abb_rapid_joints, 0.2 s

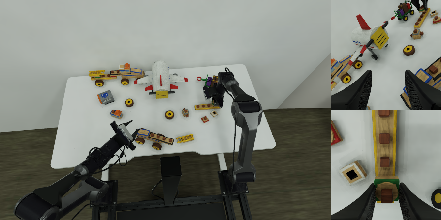R joints -1 127 -95 0 63 -92, 434 -304 49, 1 1 -100, 100 3 1, 30. L joints -29 57 -12 18 -23 20, 245 144 192, 75 -57 -35, -66 -56 -50, 45. Camera -145 19 1007, 50 -3 -87, -7 -100 -1
T_ROB_R: MoveAbsJ [-0.8,127.0,-95.2,-0.2,62.7,-92.0], vmax, fine, tool0;
T_ROB_R: g_MoveTo 30.5;
T_ROB_L: MoveAbsJ [-29.5,57.4,-11.7,17.6,-23.0,20.2], vmax, fine, tool0;
T_ROB_L: g_MoveTo 44.9;

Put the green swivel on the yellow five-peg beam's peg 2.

T_ROB_R: MoveAbsJ [-0.7,127.0,-94.4,-0.2,62.5,-91.7], vmax, fine, tool0;
T_ROB_R: g_MoveTo 0.0;
T_ROB_L: g_MoveTo 46.0;
